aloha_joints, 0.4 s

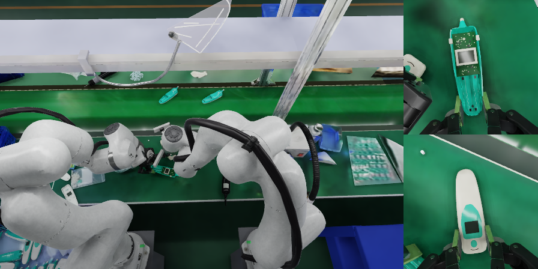R joints 32 29 8 -127 -33 169 41, 442 119 20, 23 14 -96, 50 -87 0, 40. L joints -117 -22 118 -156 -1 160 111, 366 201 17, -10 -33 -94, -96 30 0, 32. Camera -97 -8 1145, 50 -3 -87, -3 -100 1
[-2.037, -0.378, 2.064, -2.728, -0.013, 2.791, 1.939, 0.37, 0.551, 0.501, 0.147, -2.214, -0.582, 2.949, 0.722, 0.45]

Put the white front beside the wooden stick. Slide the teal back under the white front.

[-1.965, -0.349, 1.977, -2.735, -0.048, 2.763, 1.951, 0.00, 0.294, 0.373, 0.336, -2.336, -0.460, 2.929, 0.351, 0.00]
